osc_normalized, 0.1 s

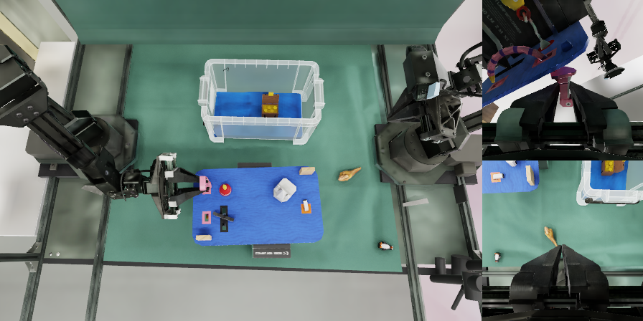R -28 -272 311, 0 43 -91, 100 1 0, 0. L -147 128 185, 4 -100 0, 87 4 48, 11. Camera -302 24 873, 30 2 -95, 2 -100 -1

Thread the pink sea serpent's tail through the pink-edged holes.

[0.000, 0.000, 0.000, 0.000, 0.000, 0.000, 1.00, 0.007, -0.002, -0.009, -0.008, 0.067, -0.002, 1.00]
